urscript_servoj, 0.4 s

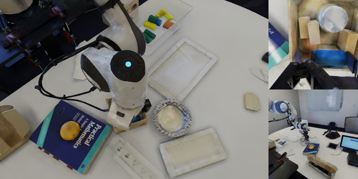R joints -1 61 0 -86 -1 146 25, 683 -14 62, -2 0 -100, 46 89 -1, 60. Camera 825 -151 684, -30 33 -89, 74 67 0
servoj([-0.0240, 1.0578, -0.0030, -1.4928, -0.0166, 2.5516, 0.4408])
rq_move(82)

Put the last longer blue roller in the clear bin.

servoj([-0.0233, 1.0524, -0.0054, -1.5039, -0.0158, 2.5638, 0.4394])
rq_move(209)
